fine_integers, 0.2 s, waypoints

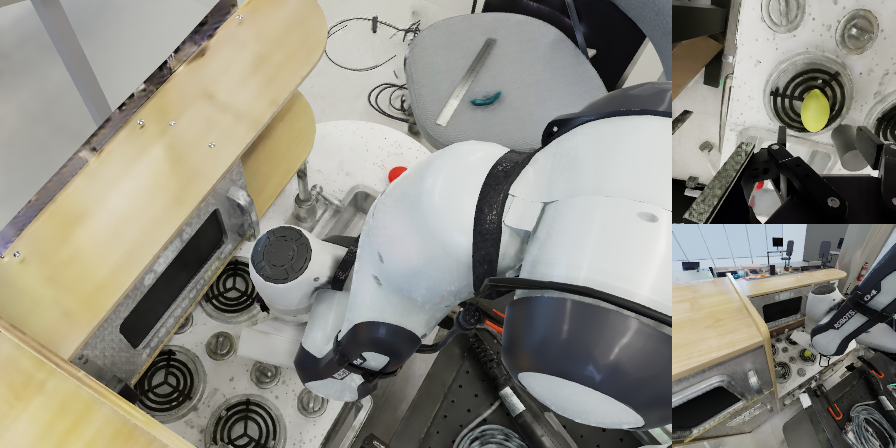R 553 29 115, 6 -16 -99, 94 34 0, 65. Camera 306 308 1054, 28 -42 -86, -83 -56 0
55255,2944,11548,17262,24520,-1408,6548

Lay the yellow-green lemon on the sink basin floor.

55561,2883,11115,17373,24384,-1450,6503
